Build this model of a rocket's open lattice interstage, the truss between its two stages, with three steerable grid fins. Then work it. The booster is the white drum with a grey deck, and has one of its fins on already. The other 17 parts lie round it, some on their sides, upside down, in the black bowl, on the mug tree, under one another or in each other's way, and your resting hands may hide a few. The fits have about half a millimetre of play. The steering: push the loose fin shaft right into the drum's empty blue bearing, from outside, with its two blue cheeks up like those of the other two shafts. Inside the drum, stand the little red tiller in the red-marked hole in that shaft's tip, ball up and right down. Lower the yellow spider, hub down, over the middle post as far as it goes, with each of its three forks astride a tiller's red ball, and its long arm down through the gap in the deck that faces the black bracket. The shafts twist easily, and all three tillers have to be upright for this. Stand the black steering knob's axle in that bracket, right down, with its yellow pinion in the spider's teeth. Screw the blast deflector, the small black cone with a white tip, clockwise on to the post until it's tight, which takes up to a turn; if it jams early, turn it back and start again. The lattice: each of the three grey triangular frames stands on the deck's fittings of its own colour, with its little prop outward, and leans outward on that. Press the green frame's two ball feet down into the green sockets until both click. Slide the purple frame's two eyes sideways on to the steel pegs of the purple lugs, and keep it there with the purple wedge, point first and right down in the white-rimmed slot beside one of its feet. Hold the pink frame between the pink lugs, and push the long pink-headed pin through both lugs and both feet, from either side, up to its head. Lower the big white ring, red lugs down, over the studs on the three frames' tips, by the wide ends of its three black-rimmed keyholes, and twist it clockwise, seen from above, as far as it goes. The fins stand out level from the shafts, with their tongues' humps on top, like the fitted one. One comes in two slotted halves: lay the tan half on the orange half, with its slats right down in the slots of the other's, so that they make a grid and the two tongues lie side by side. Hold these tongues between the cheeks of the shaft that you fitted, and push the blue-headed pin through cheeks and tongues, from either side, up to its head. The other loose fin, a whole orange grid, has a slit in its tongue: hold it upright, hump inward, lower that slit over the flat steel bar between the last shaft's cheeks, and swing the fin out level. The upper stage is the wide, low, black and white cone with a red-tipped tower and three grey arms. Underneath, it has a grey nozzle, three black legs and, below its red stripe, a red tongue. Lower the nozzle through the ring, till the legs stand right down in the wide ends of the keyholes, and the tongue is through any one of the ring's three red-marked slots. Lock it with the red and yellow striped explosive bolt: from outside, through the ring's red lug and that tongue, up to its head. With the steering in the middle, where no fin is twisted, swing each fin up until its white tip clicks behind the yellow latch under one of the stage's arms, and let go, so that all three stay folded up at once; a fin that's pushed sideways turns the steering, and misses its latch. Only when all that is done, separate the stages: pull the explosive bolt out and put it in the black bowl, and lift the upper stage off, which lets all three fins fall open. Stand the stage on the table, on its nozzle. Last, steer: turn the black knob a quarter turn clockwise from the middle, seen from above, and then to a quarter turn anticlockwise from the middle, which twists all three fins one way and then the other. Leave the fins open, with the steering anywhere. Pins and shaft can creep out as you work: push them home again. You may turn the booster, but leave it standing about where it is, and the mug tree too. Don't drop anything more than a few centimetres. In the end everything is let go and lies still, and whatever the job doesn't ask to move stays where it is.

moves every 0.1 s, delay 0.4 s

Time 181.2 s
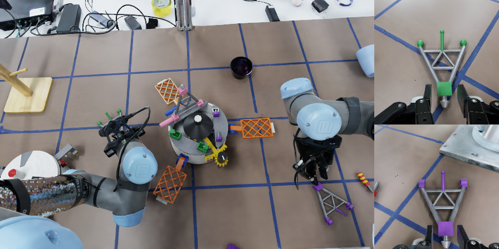C565 R597688295536571439414500449034 L437688337458572556580500560036

hold
hold
hold
hold
hold
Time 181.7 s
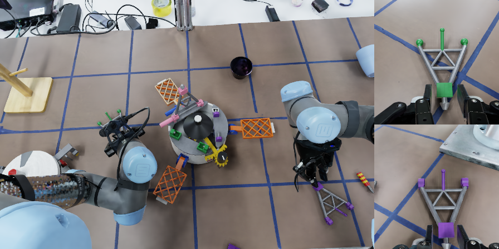C565 R597690294536570439414500449034 L436690337458572556580500560036

L499503501
L497506502
L496511504
L495514506
L496514506
L496512505
L497509504
L498505502
L499503501500500500464
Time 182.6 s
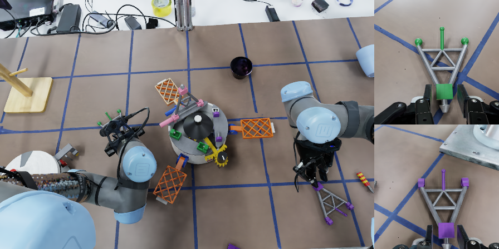C565 R597691294536570439414500449034 L435692339458572556580500560036

L499501500500500500464
L500501500500500500464
hold
L500500500500500500477
L500500500500500500478
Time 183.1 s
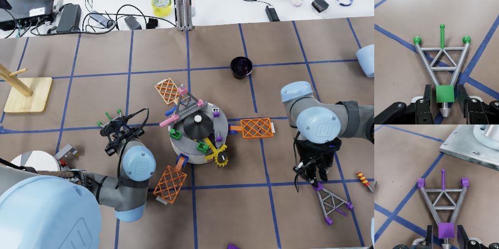C565 R597691294536570439414500449034 L434695340458572556580500560036

L500500500500500500479
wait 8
L500493500
L500486500
L500474500
L500463500
L504452498500497496490
L507445497501493491490
L518436492501484479490
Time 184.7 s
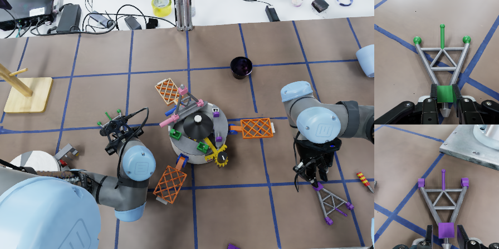C565 R597691294536570439414500449034 L434694340458572556580500560022

L528428489502476469490
L539426484503469459490
L546425480503463452490
L553427478503460448490
L557429476503458446490
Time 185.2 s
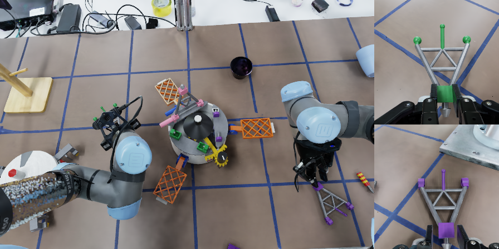C565 R597691294536570439414500449034 L436680339461575554576494565022

L559432475503457445490
L561434475503457444490
L562437475503457444490
L563439476503457443490
L564442476503457443490
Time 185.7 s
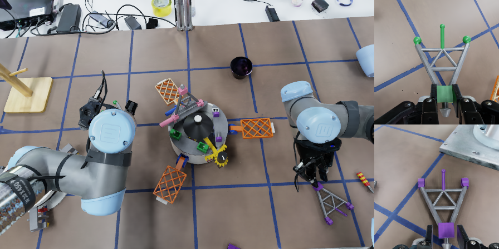C565 R597691294536570439414500449034 L451659334482587546536462585022

L564445476503457443490
L564450476503458444490
L564454475503458444490
L559465477503462448490
L554475479503465452490
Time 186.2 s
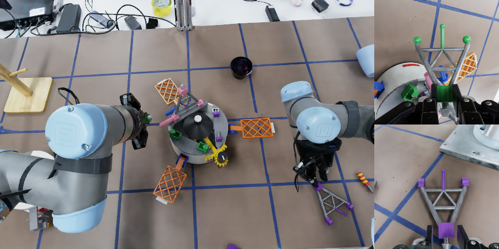C565 R597691294536570439414500449034 L467642328510587549476455586022

L543492482502473462490
L534506486502480472490
L523519490501487482490
L514527493501493490490
L508530495500496495490
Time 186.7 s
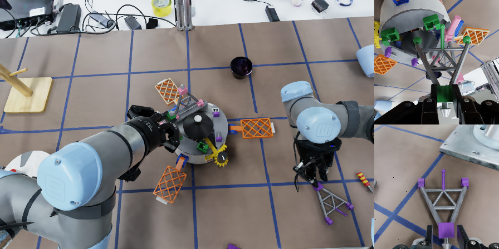C565 R597691294536570439414500449034 L488629322533570564420484558022

L504530497500498497490
L502522498
L501514499
L500508499
L500504499
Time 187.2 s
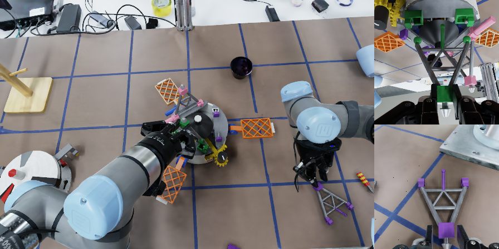C565 R597691294536570439414500449034 L495633319536562570412499547022

hold
hold
hold
hold
hold
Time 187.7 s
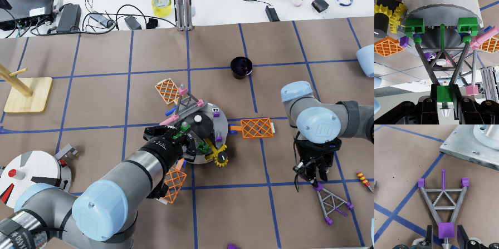C565 R597691294536570439414500449034 L495638319536562570411500546022

L500503500
L500506499
L500509499
L500511500
L500512500
L500513500
L500512500
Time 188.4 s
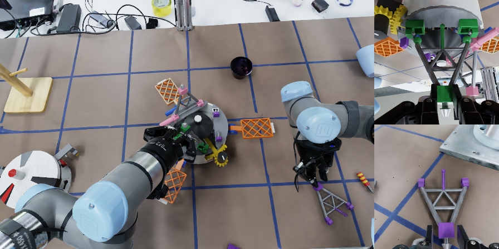C565 R597691294536570439414500449034 L495639319536562570411501546022

L500512500
L500509500
L500507500
L500505500
L500503500
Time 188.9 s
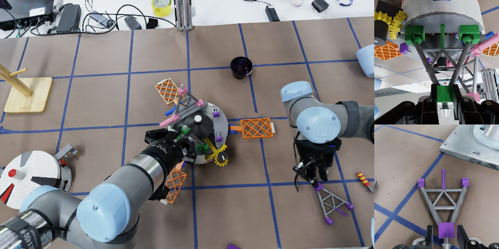C565 R597691294536570439414500449034 L495643319536562570411501546022

hold
hold
hold
hold
L500501500500500500514
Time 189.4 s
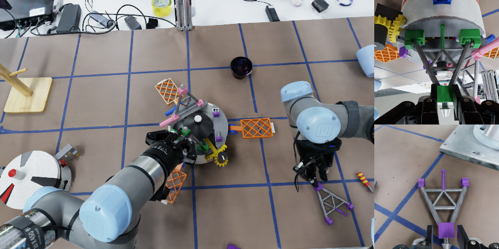C565 R597691294536570439414500449034 L495645319536561570411501546022

L500501500500500500512
L500501500500500500512
L500501500500500500512
L500501500500500500509
hold
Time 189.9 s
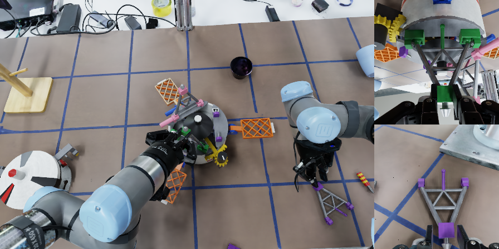C565 R597691294536570439414500449034 L495645319536561570411501546022

hold
hold
hold
hold
hold
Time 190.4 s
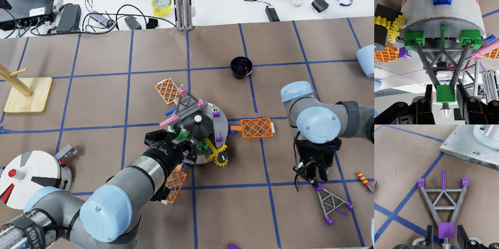C565 R597691294536570439414500449034 L495645319536561570411501546034

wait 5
R500503497 L497495495
R500506494 L494491489
R501510492 L489483481
R502513491 L485477474
R503513492 L482475477499500501500
R503513494 L481475481
R503509496 L468478493496495502500
R502506497 L455480504494492504500
R501503498500500500466 L433485512489485506500
R501502499500500500466 L416488517485480507500
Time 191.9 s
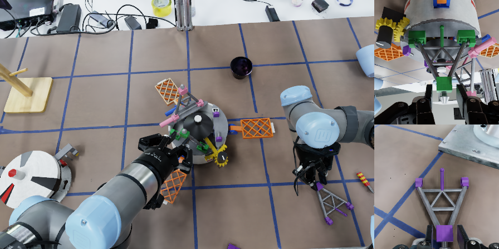C565 R598693292536570439414500449034 L492640313536561570411501546034

R501501500500500500466 L402493517482476508506
L392497516480473508506
R500501500500500500478 L387500512478472507508
R500501500500500500478 L385502509477472506508
R500501500500501500478 L384503505477472504506
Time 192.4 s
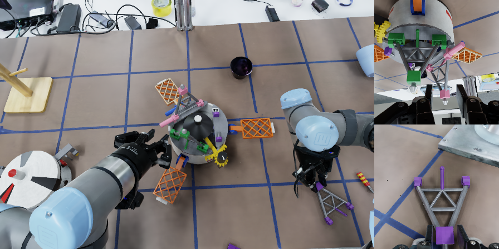C565 R598695291536570439414500449033 L480635313528567568408500538034

L384504502477472503505
L384505498476472501505
L384506495476472500505
L384508490476471498500
L385509487476471496500
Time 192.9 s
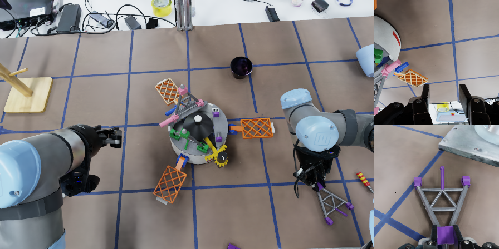C565 R598695291536570439414500449022 L443635318503584554400499508041

L386511482476471494500
L387513478476471492500
L396517471477472491500
L403520466479473490500
L424524462483478491500
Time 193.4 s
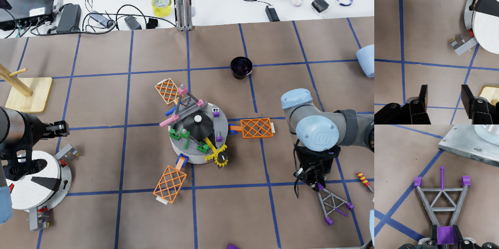C565 R598695291536570439414500449022 L408638316492595530402498479046

L443527460487482492500
L466529462491488495500
L483530464494493496500
L494531474497496498500
L498530482
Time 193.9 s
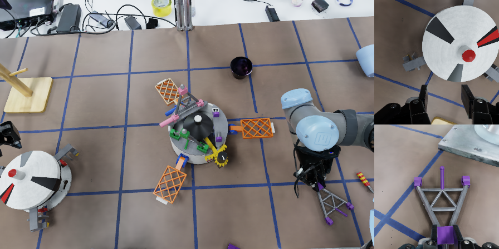C565 R598695291536570439414500449022 L379643307496600506412499453046

L499522490
L500514495
L500508498
L500504499
hold
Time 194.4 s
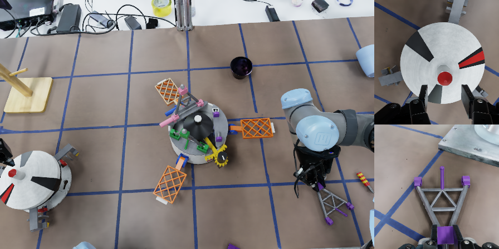C565 R598695291536570439414500449022 L373652297500600500416500446046

hold
hold
hold
hold
R500494500
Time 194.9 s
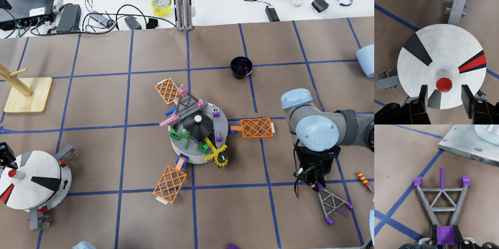C565 R598695291536570439414500449022 L373655297500600500416500445046

R500488500
R500478500
R500469501
R498462502501499502490
R497458503502498503490
R488450509505495509490
R481443514508492514490
R466436524514488524490
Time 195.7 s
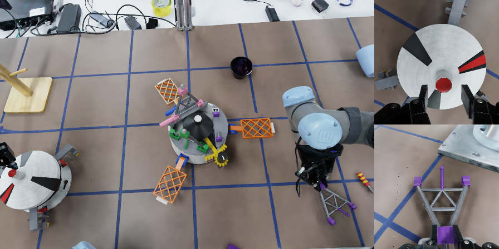C565 R598691291536570439414500449022 L373655297500600500416500445046

R454430532518484531490
R442429540522481537490
R434429546524478541490
R428431549525477543490
R425433552526476544490
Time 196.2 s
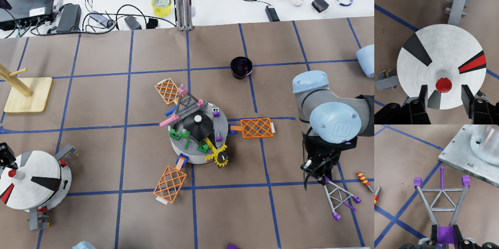C565 R594676294531578445417493444022 L373655296500600500416500445046

R423435553526476544490
R421436555527476545490
R420438556527476545490
R419439557527476546490
R418442557527476546490
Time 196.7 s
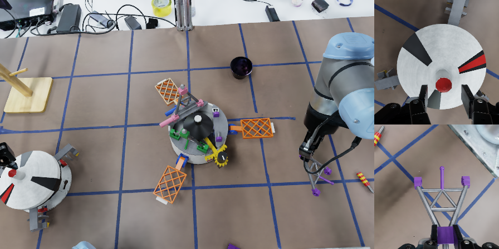C565 R577658306506594466436478427022 L373655296500600500416500445046

R418444557528476546490
R421453555526478544490
R426460552525479542490
R436474545521482536490
R445486538518485530490
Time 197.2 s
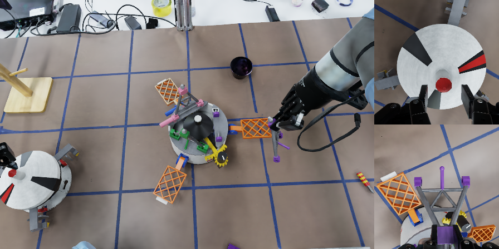C565 R550639324460591489472477407022 L373655296500600500416500445046

R459502529513489521490
R469514521509493514490
R480523513505496508490
R488529507503498505490
R493529503501499503490
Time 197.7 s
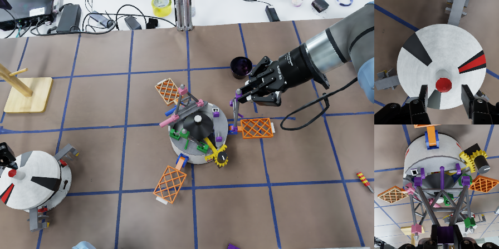C565 R528629338428569496499493400022 L373655296500600500416500445046

R496528501
R497521500
R498514499
R498507499
R498503499
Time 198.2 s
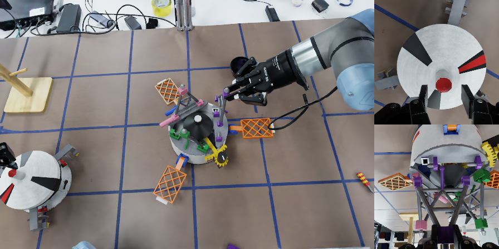C565 R522636342422562496504499400022 L373655296500600500416500445046

R498501499
hold
hold
hold
hold
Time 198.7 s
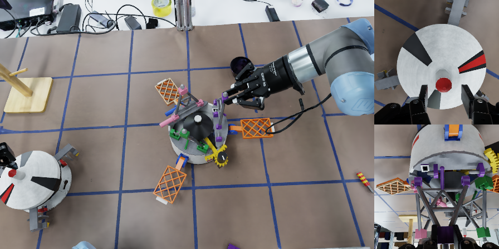C565 R522640342421562496504499400022 L373655297500600500416500445046

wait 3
R501502500
R501505501
R501509501
R500512501
R500513500
R500513500
R500510498
R500508497
R500505496
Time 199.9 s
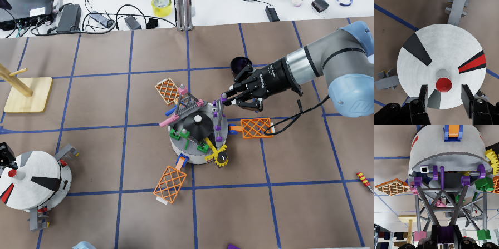C565 R522642342421561496504499400022 L373655297500600500416500445046

R501503495
R501502495
R501500495
R501500495
R501500495
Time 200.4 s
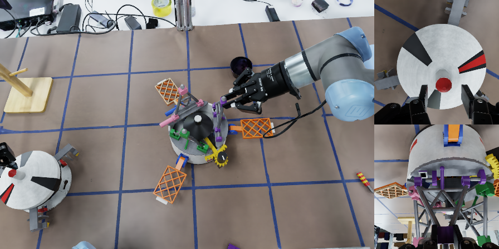C565 R522644341421561496504499400022 L373655297500600500416500445046

R501500495
R501500495
R501500496
R501501498
hold
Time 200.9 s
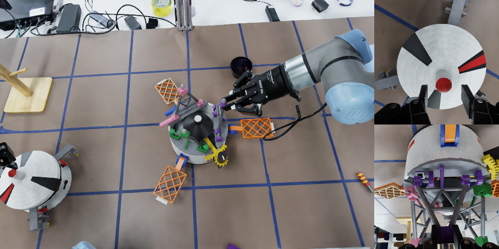C565 R522645340421561496504499400022 L373655297500600500416500445046

hold
hold
R501500500500500499514
R501500500500500499505
R501500500500500499505
R501500500500500499505
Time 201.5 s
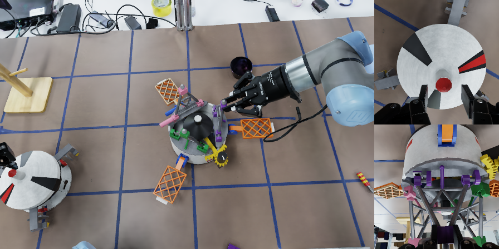C565 R522645339421561496504499400022 L373655297500600500416500445046

hold
hold
hold
hold
hold
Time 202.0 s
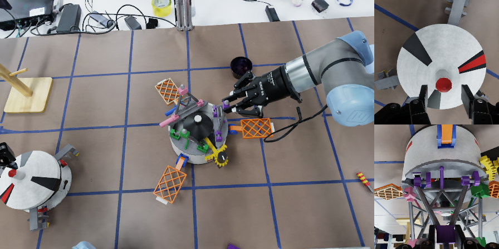C565 R522645339422562496504499400027 L373655297500600500416500445046

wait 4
R500501498
R500501496
R500501494
R500501491
R500501491
R500501491
R501501494
R501501496
R501501498
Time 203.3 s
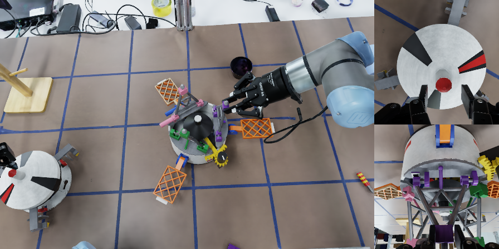C565 R522645338422562496504499400027 L373655297500600500416500445046

hold
hold
hold
R504497501500500500507
R508494502500500500507
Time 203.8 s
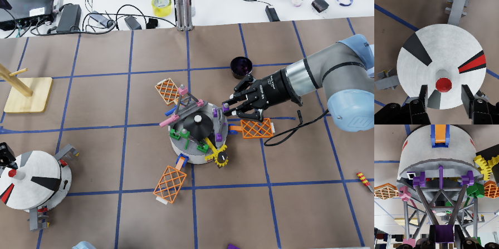C565 R522645336422562496504499400027 L373655297500600500416500445046

R516487503500500500507
R524480504500500500507
R531474503
R536471502500500499500
R536472496499501495500
R534475490498502491500
R526484475496504481500
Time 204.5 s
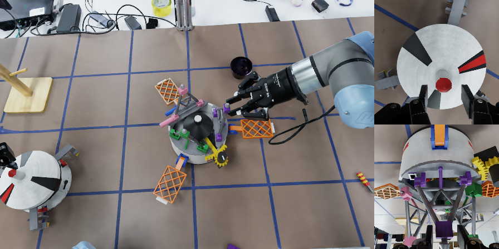C565 R525642337422562496504499400034 L373655297500600500416500445046

R519492461495506472500
R506506441492508461500
R495518425490510452500
R486528414490512447500
R480534408490513444500
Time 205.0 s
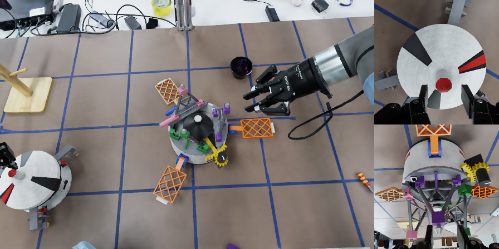C565 R535635334427568496503497400034 L373655297500600500416500445046

R476538405491513444500
R473540405491512445500
R471543405492512446500
R470545404492511447500
R470548405492510448500
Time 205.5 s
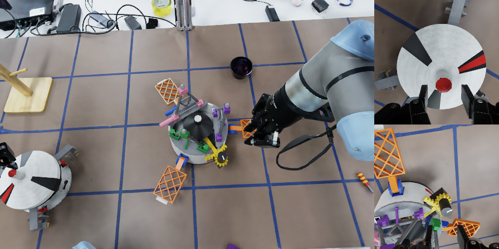C565 R534642311467594491490487401034 L373655296500600500416500445046

R471550406492510449500
R475553411492509452500
R479555415493508455500
R487555428495506464500
R494555439496505472500
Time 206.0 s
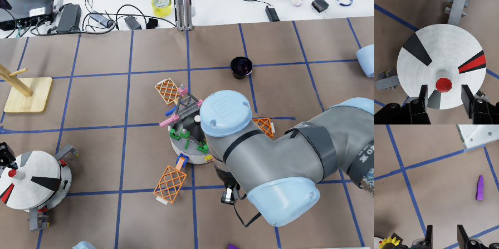C565 R525655281521596482470488405034 L373655296500600500416500445046

R502552455498503482500
R508550467499502489500
R513548476499501494500
R516547483
R516542487
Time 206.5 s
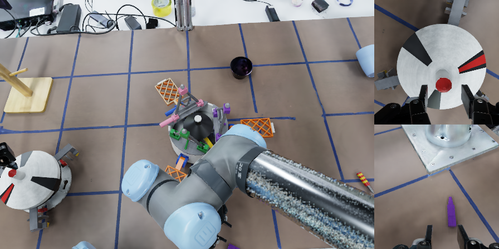C565 R521670259555579473460497408034 L373655296500600500416500445046

R515537490
R511526494
R507517496
R504509498
R501505499
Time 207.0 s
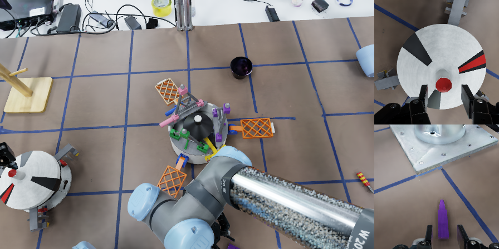C565 R524685250562573471458499409034 L373655296500600500416500445046

R500503500
hold
hold
hold
hold
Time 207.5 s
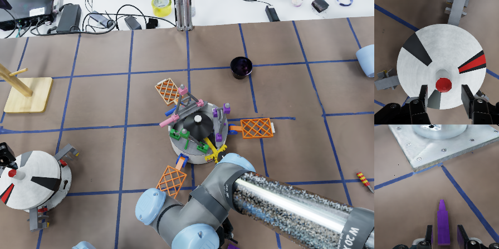C565 R527691249562573471458500409034 L373655296500600500416500445046

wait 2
R502504500
R504509499
R505512498
R506514497
R505511498
R504507498
R503504499500500500466
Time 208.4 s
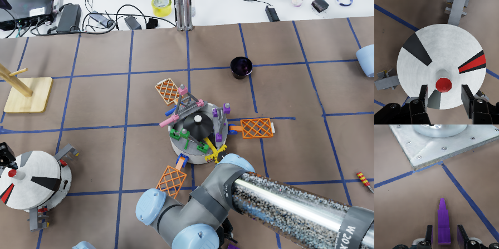C565 R527692249562573471458500409034 L373655296500600500416500445046

R502502499500500500466
R501501500500500500466
hold
R500500500500500500481
R500500500500500500483
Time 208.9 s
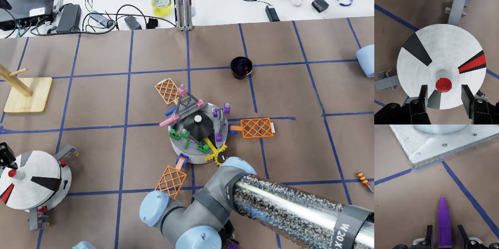C565 R528695248562573471458500409034 L373655296500600500416500445046

R500500500500500500483
R500500500500500500483
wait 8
R500493500
R500486500
R500476500
R499467500
R493461502498499501490
R487457504497498502490
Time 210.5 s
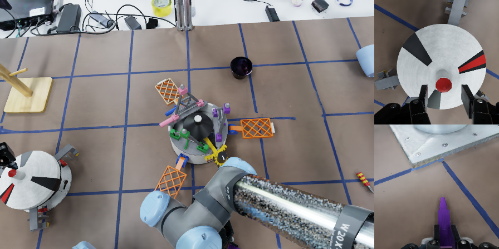C565 R528695248562573471458500409016 L373655296500600500416500445046

R479447512491494505490
R474439520486491508490
R471430534479486513490
R470423546473482517490
R472421557469479522490
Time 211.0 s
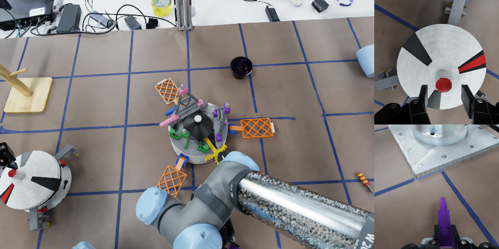C565 R527686249562573471459498409016 L373655296500600500416500445046

R474420565467476525490
R477423573466474528490
R480427578465473531490
R483432583465472534490
R485436587466471537490
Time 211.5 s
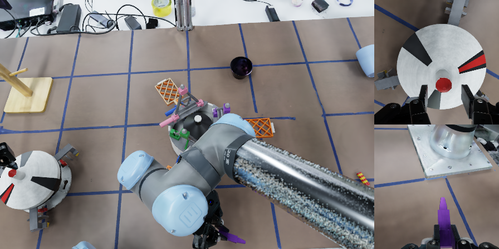C565 R520668258558573464472476407016 L373655296500600500416500445046

R488442591467470540490
R490446594468470543490
R493454597470469546490
R495459600472468548490
R498469601475467551490
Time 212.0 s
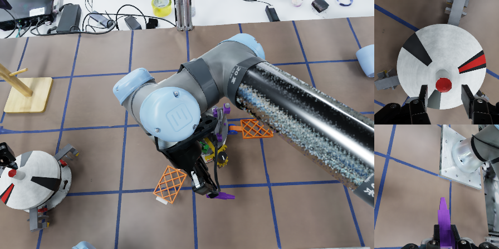C565 R512644283546573450515438423016 L373655296500600500416500445046

R501476602477467553490
R505489601480467555490
R509499599483468556490
R513512589487471552490
R516523579491474547490
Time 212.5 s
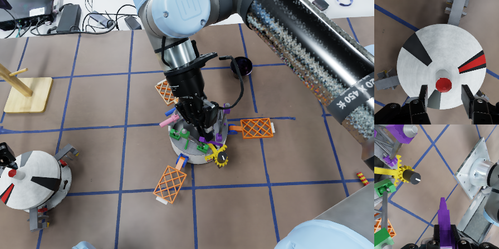C565 R509631313529573438566438458016 L373655296500600500416500445046

R520532561494480537490
R522538546496485528490
R522539529498490519490
R521539518499494512490
R515537508499497507490
